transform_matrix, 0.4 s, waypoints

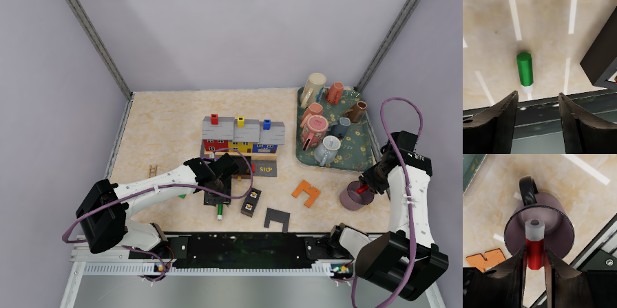R 179 -409 126, 19 -31 -93, -87 -50 -2, 18. L 140 84 65, 12 -16 -98, -4 -99 16, 42. Camera -110 21 863, 50 3 -87, 0 -100 -3
right matrix: 0.457 -0.868 0.194 0.179 -0.812 -0.496 -0.306 -0.409 0.362 -0.018 -0.932 0.126; gripper: 0.018
left matrix: 0.991 -0.043 0.123 0.140 -0.023 -0.987 -0.159 0.084 0.128 0.155 -0.980 0.065; gripper: 0.042

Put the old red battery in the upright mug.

right matrix: 0.446 -0.867 0.222 0.188 -0.808 -0.497 -0.316 -0.413 0.384 -0.038 -0.922 0.090; gripper: 0.000
left matrix: 0.992 -0.043 0.123 0.140 -0.023 -0.987 -0.159 0.084 0.128 0.155 -0.980 0.065
